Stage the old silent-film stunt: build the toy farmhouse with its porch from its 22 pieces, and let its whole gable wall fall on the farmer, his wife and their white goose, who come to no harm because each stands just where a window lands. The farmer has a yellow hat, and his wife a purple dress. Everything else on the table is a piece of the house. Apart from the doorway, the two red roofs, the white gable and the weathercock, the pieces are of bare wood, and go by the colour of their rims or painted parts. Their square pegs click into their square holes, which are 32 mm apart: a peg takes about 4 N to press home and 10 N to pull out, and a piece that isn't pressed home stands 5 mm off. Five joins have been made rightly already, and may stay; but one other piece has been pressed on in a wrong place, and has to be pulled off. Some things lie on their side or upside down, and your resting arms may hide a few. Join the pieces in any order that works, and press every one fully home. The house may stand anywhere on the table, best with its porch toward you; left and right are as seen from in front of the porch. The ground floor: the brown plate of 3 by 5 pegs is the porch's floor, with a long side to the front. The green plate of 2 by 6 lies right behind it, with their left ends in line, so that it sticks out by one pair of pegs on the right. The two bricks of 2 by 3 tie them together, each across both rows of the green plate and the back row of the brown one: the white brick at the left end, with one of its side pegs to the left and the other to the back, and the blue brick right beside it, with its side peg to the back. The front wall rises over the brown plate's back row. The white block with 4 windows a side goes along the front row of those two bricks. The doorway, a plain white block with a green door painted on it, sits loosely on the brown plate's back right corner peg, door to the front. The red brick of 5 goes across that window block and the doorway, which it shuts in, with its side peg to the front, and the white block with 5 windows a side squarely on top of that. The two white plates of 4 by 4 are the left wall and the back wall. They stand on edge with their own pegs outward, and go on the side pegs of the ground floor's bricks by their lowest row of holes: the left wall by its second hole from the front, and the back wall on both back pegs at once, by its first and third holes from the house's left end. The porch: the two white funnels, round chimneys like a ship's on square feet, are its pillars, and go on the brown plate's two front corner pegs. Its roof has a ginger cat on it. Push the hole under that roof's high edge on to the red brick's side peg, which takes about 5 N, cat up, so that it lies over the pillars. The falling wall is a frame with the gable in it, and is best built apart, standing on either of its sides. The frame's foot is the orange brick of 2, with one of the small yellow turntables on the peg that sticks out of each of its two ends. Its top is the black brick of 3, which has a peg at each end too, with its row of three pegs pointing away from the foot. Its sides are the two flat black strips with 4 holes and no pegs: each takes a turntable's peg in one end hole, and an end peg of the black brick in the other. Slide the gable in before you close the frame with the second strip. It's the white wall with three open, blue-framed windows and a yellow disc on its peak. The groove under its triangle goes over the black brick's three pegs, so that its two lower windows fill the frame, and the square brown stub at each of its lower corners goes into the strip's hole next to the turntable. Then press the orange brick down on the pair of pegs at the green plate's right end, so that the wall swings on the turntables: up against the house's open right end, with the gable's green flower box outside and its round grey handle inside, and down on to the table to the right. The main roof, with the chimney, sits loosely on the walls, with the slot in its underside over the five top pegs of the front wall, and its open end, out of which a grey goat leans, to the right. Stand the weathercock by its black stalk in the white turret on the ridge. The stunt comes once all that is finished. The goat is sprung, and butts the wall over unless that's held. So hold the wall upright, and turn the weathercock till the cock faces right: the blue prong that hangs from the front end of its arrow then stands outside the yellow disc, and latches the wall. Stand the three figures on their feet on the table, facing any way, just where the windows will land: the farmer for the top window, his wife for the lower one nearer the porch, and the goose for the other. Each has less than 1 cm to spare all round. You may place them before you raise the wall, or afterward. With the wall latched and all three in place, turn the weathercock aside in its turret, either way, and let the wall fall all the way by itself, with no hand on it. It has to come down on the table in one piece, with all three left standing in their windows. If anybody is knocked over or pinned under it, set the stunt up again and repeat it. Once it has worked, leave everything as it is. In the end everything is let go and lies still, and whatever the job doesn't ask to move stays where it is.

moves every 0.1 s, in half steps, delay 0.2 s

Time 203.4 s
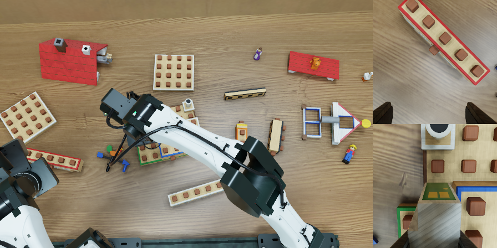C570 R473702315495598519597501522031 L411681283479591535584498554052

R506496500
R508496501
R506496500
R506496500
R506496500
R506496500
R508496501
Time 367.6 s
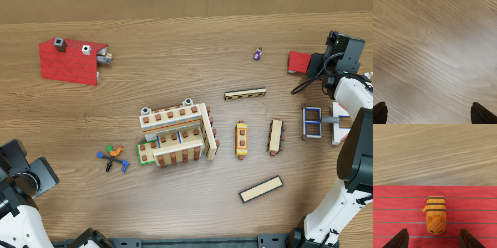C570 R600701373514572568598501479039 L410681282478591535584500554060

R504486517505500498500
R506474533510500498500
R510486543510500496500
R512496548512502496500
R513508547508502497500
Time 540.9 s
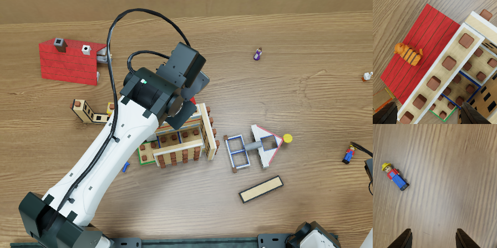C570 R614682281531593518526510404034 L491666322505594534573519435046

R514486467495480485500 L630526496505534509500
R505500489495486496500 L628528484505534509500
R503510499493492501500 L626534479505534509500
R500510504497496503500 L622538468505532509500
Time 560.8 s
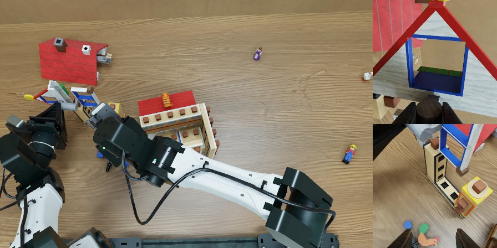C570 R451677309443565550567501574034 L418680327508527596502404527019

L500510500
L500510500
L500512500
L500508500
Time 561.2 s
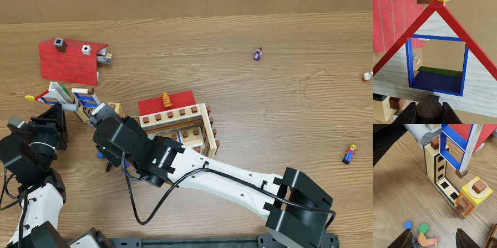C570 R451677309443565550567501574034 L418682327508526596502403526019

L498508499
L499508497
L501508498
L503506499
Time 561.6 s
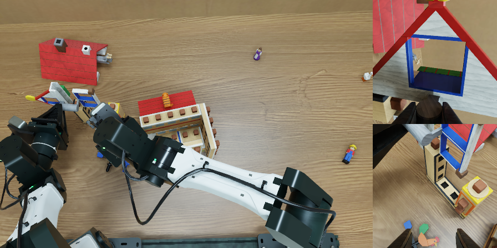C570 R451676309443565550567501574034 L418682328508525596503403525019

L501508498
L501506498
L501506498
L500506500
L501506498
L501506498
L501506498
L501506498
L501506498
L501506498
L501506498
L500506500
hold
L499494502
L499492502
L499492502
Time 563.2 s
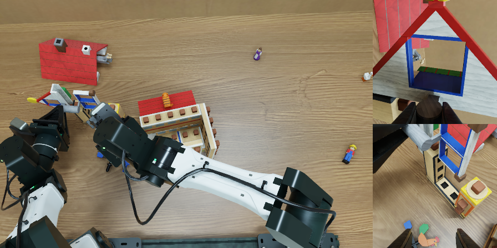C570 R451676309443565550567501574034 L418684327508527596501404527019

L499490502
L497490501
L497490503
L499490502
L503506499506500502490
L502522494510500502490
L502534496
L503536499
L501526503
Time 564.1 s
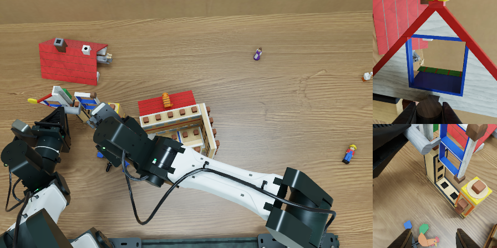C570 R451676309443565550567501574034 L418685327507524597504403523019

L500522504
L501524503
L501524503
L499524502
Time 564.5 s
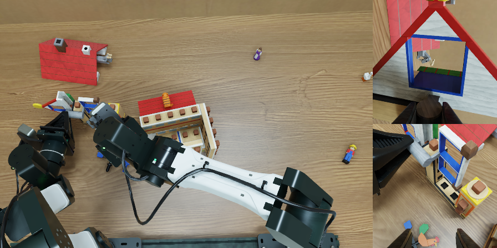C570 R451676309443565550567501574034 L418692326507524597503403524019

L500524504
L500524504
L500524504
L501522503
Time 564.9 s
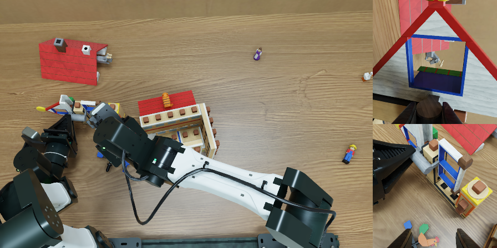C570 R451676309443565550567501574034 L418698326507524597503403524019

L501518503
L500514504
L500506504
L500506504
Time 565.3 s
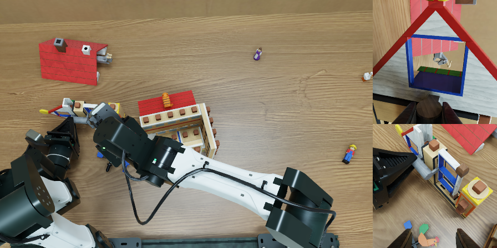C570 R451676309443565550567501574034 L418703326507524597503403524019

L500508504
L500512504
L500512504
L500508504
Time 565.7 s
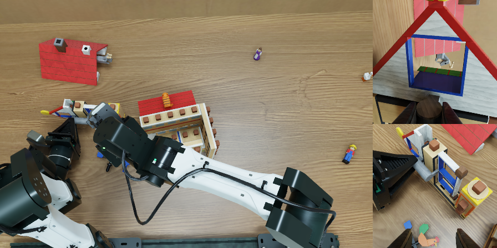C570 R451676309443565550567501574034 L418704327507523597502403523018

L498500504
L498500504
L498500504
L500500504
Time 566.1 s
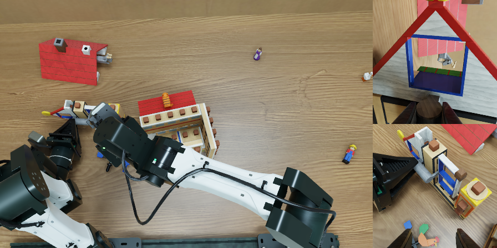C570 R451676309443565550567501574034 L418706326507523597502403523018

L500500504
L500500504
L498500504
L498500504
L498500504
L500500504
L500500504
L498500504
L498500504
L500500504
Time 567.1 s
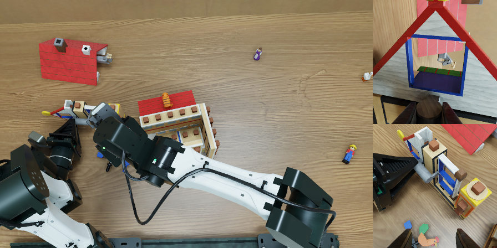C570 R451676309443565550567501574034 L418706327507523597502403523018

L500500504
hold
L498500504
L498500504
hold
L500500504
L500500504
L498500504500500500516
L498500504500500500516
L498498504500500500513
L496494505
L496492505
L496490505
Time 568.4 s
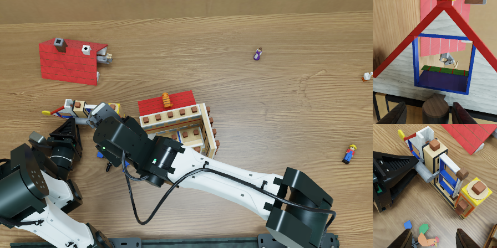C570 R451676309443565550567501574034 L418707326507524597501403524033

L498490506
L498490506
L498490506
L496490505
L496490505
L496490505
L496490505
L498490506
L498490506
L498490506
L496490505
L496490505
L496490505
L498490504
L498490504
L498490504
L498490504
L498490504
L498490504
L498490504
L498490504
R503456508501500507500 L494474498507498505500
R507412514502500516500 L492458494510498506500
R522404524503502514500 L495462476508498506500
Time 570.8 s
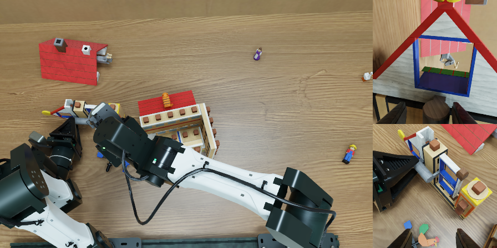C570 R451676309443565550567501574034 L418706327507524597501403524033

R532408537503506514500 L497482455502498501500
R561454545499510502500 L497476449
R583496550496512490500 L498462454
R579510544494512489500 L497432475504506506500
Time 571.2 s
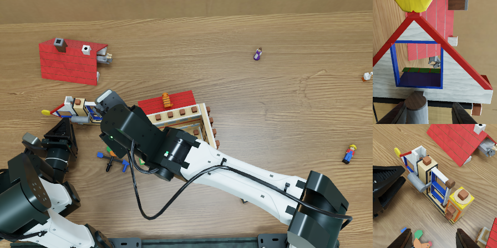C570 R456665313442562553570504572034 L416701324504521598502402521033

R570512536495510491500 L498422490510506508500
R556508526496508494500 L497416503511506511500
R555506525495508496500 L487412510511504511500
R577502532493514495500 L496392505509502510500
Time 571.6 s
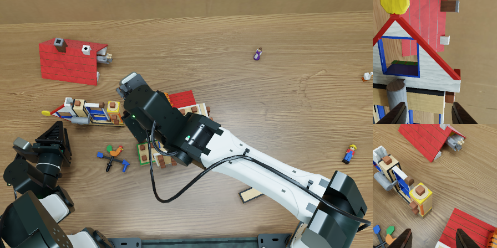C570 R468664321449564557576502565034 L415694319504523597501403523033

R600502542492518494500 L507374499507502509500
R616500544492522494500 L528368501505506513500
R617498540493522495500 L540376508504512517500
R618502530493522495500 L559422531492522518500
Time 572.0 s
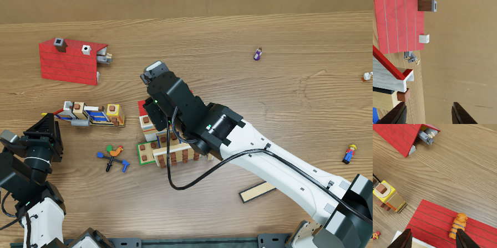C570 R483662328457567561582501557034 L415677319505523597502403523033

R618506523491522496500 L568458550483528519500
R619508515491522496500 L583480565478536526500
R621508512491524496500 L591486573480540533500
R620510503491524496500 L601486568484542539506
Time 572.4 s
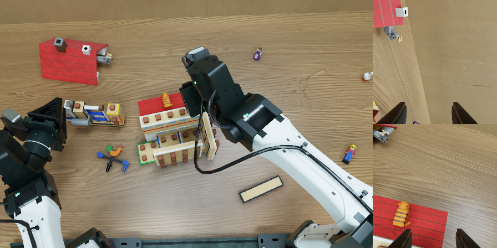C570 R505660335469569566591501542034 L427665324518531593511405529033

R620512498488524497500 L606486564487544542506
R619514489488524497500 L611492551487544542500
R619516485488526497500 L614496543489546543500
R617518475487526499500 L618500530493548543500
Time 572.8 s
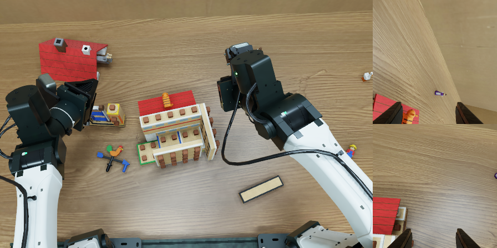C570 R527659336482571568597500526034 L447663334537547580534413536038

R616520471489526500500 L620500524495548543500
R611522462489528500500 L621504512496550542505
R610524455487528501500 L621504505497552542505
R604526448487528501500 L620508492499552543500
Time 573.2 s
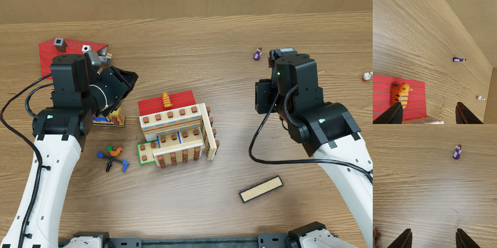C570 R549660332495573568600500508034 L469663337547562563559425529039

R604528444487530501500 L620510483502554542500
R597530434486530503500 L617512473503554540500
R593532428486532503500 L613514467505556541500
R585536421487532505500 L611516458505558541500
